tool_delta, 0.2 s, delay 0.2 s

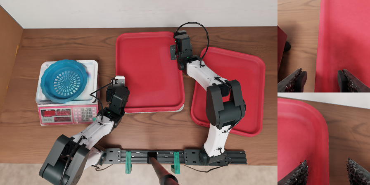R 195 804 514, 8 65 76, 98 -18 5, 42. L -126 809 305, -13 53 84, 98 18 4, 35. Camera 916, -2 95 31, 100 2 0

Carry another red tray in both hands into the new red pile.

R488495509499498501500 L493499506499500501501
